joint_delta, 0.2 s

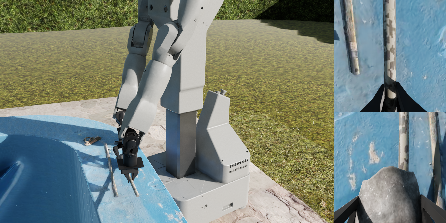R joints -11 -1 45 22 16 11 19, 343 30 47, 21 54 -81, 94 -34 1, 71. L joints 32 8 -81 -3 -21 -25 31, 440 238 71, -7 -17 -98, -94 35 1, 13. Torso joints -211. Base. Camera 1107 1472 884, -53 -77 -34, -82 57 0

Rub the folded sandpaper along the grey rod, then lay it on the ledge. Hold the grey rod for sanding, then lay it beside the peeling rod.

R511481498508500511504494 L499502482494517502500487 B500500500
